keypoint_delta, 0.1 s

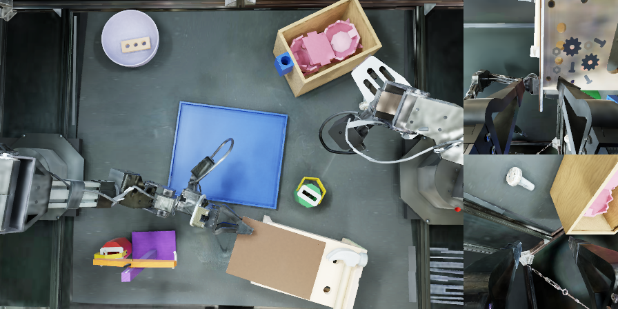R 264 659 172, 19 91 37, -67 -16 73, 51. L 9 721 -102, 96 0 -29, 0 100 -1, 37. Camera 853, -3 100 7, 100 3 0

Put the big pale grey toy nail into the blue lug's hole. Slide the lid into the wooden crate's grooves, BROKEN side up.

R512509486507494518482498505 L500500500500495500500504500
